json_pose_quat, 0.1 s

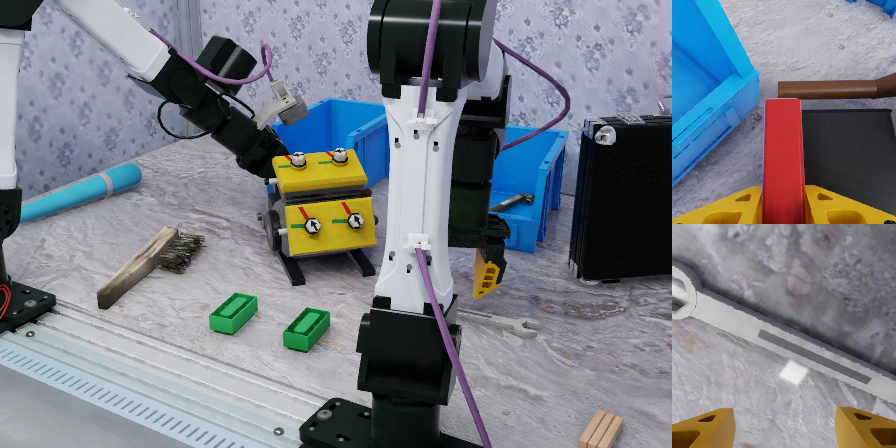R 261 -235 47, -7 2 -100, 53 -85 -6, 45. L 417 111 86, 55 -51 -65, -68 -73 0, 16. Camera -575 -594 513, 78 49 -39, 53 -85 -1
{"right": {"position": [0.261, -0.235, 0.047], "rotation": [0.021, -0.960, -0.277, 0.030], "gripper": 0.045}, "left": {"position": [0.417, 0.111, 0.086], "rotation": [0.152, 0.847, -0.332, 0.387], "gripper": 0.016}}

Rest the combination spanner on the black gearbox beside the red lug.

{"right": {"position": [0.268, -0.216, 0.062], "rotation": [0.010, -0.832, -0.555, 0.014], "gripper": 0.046}, "left": {"rotation": [0.152, 0.847, -0.331, 0.387], "gripper": 0.000}}
